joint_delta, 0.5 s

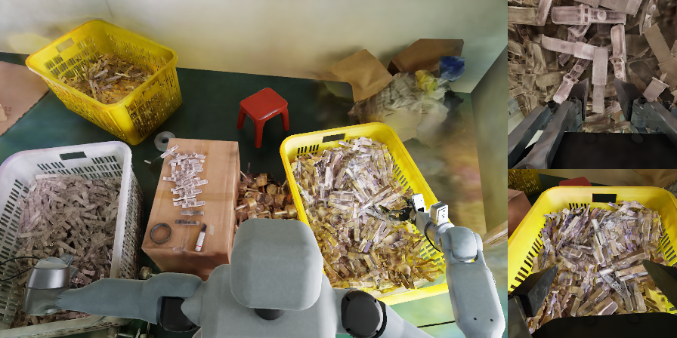R joints -134 27 104 113 64 -33 -32, 425 -455 199, 76 30 -58, 38 -93 1, 101. L joints 41 -1 58 -54 -68 20 27, 109 826 -165, -8 22 -97, -12 -97 -21, 32. Camera -145 26 1205, 57 3 -82, 5 -100 0

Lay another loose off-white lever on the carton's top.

L508473505535496490505501
